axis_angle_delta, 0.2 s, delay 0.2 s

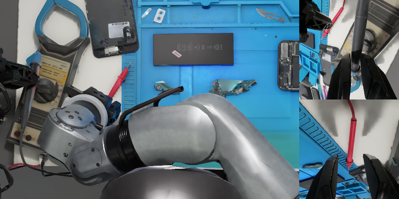R 180 123 39, 28 -14 -95, 46 89 1, 29. L 204 229 82, -8 -52 -85, -17 85 -50, 12. Camera 146 7 856, 5 6 -100, 4 -100 -6

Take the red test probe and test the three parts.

right position: 0.2 0.1 -1.0; rotation: -0.04 0.00 -1.00 1.5; gripper: 2.4
left position: 0.0 0.0 0.0; rotation: -0.87 0.49 0.08 0.1; gripper: 0.0
